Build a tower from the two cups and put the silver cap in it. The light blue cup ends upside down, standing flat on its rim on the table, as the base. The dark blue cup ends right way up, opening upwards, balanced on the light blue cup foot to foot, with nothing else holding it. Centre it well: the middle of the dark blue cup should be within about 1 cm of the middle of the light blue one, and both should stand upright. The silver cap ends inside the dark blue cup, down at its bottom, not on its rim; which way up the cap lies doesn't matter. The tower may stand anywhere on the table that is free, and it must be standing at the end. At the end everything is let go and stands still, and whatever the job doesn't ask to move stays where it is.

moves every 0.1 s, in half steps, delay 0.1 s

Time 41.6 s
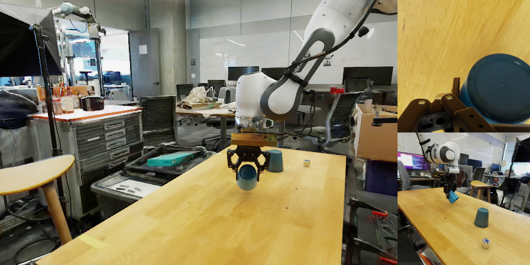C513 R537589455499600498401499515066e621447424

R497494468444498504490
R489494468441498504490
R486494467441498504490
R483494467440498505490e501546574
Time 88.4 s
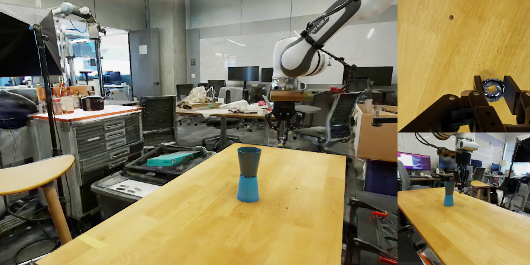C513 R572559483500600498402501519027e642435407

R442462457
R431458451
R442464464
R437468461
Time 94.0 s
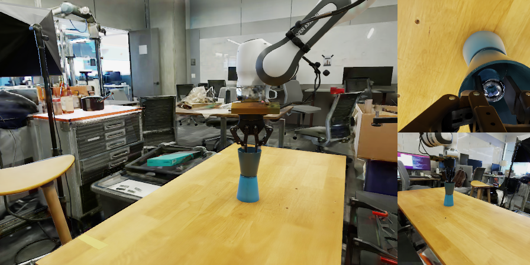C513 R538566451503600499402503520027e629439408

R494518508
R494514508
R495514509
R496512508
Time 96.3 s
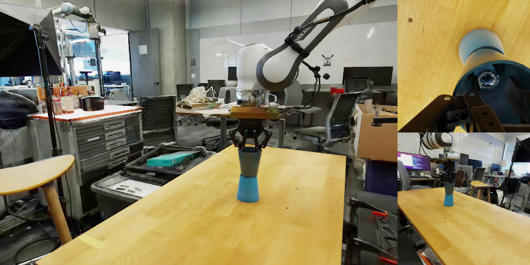C513 R537568453500600500402500521033e628439408

R503428497
R506398495
R506378492
R507404489
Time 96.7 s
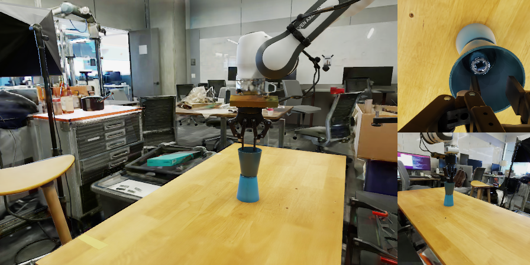C513 R536558454500600501402500521033e631438406

R507440486495498497500
R507478486493498498500
R506502485492498496500
R503508485492498496500
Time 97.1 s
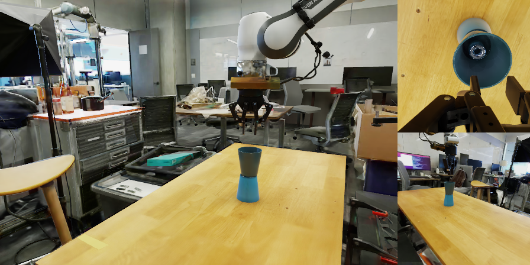C513 R537547454500600503402499521033e636436402

R501508486492498496500
R498506488493498498500
R496506493
R495502497
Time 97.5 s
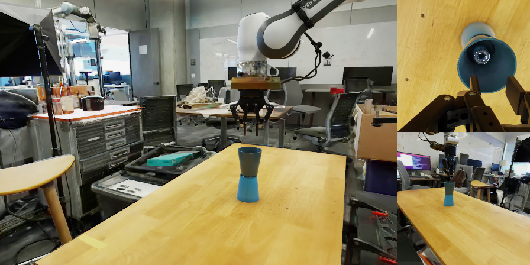C513 R538548453501600500402501521033e636436402

R496500501
R496498501
R497498503
hold
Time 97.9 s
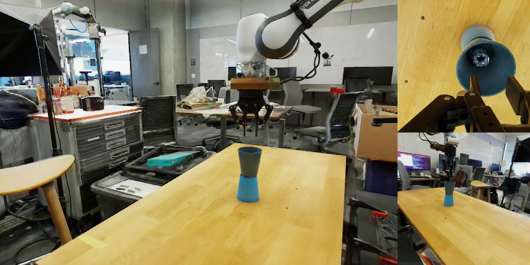C513 R537548452502600499402502520033e635436403

hold
hold
hold
R528480487500500500540
R555460473500500500540
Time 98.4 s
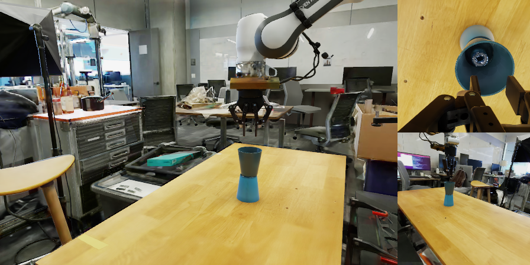C513 R537548452502600499402502520035e636436403

R579440461501500502540
R598426453503500503540
R586442460505500503534
R565462472505500503526
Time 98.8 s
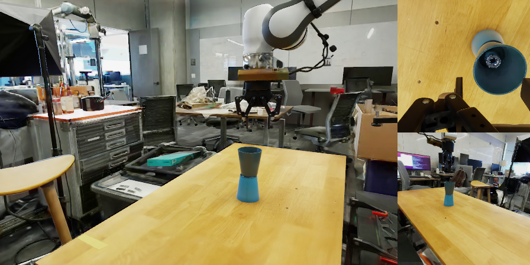C513 R544541448503600498402503520066e642435398

R543486483503500503517
R528500490501500502509
R519506495
R516506497
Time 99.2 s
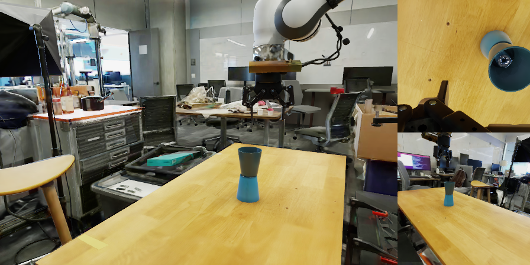C513 R549538446502600499402502520088e649434393

R512502498
R507498499
R503496500
R500496503
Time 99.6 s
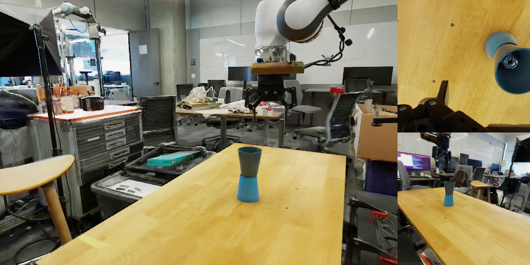C513 R551539445503600499402503520088e649434392

R497498503
R495502504
R496502501
R496502501
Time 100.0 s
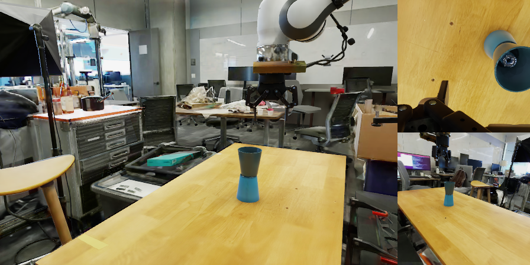C513 R551538446501600499402501520088e651434392

R496502501
R497502500
R497502500
R497502500
R497502500
R497502500
R497502500
R497502500
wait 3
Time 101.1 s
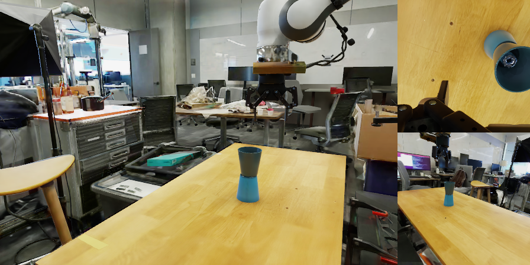C513 R551538446501600499402501520088e650434392

R496498501
R497498500
R497498500
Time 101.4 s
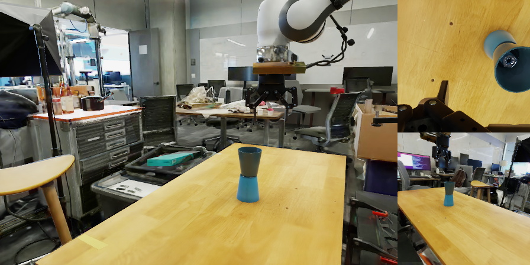C513 R551538446501600499402501520088e650434392

done
